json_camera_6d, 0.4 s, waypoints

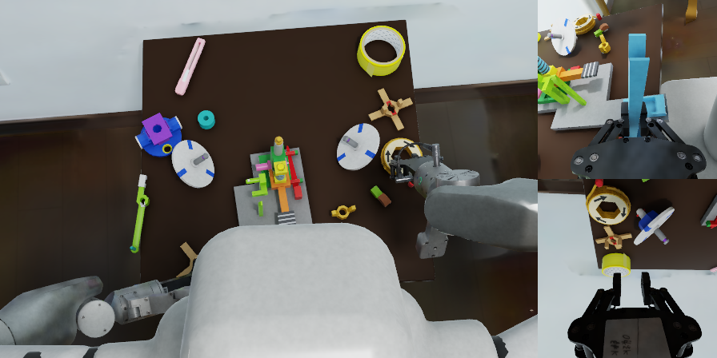R 239 -30 1155, -7 -23 97, -99 14 -4, 22. L -65 173 1197, 88 -19 44, 20 98 2, 10. Camera 1291, 0 -28 -96
{"right": {"position": [0.239, -0.030, 1.155], "rotation": [0.122, 0.964, 0.235, -0.990, 0.135, -0.040], "gripper": 0.022}, "left": {"position": [-0.065, 0.173, 1.197], "rotation": [0.437, -0.069, -0.897, 0.204, 0.979, 0.024], "gripper": 0.010}}

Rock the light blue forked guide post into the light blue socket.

{"right": {"position": [0.239, -0.031, 1.155], "rotation": [0.122, 0.964, 0.235, -0.990, 0.135, -0.039], "gripper": 0.022}, "left": {"position": [-0.035, 0.172, 1.196], "rotation": [0.428, -0.010, -0.904, 0.166, 0.984, 0.068], "gripper": 0.000}}
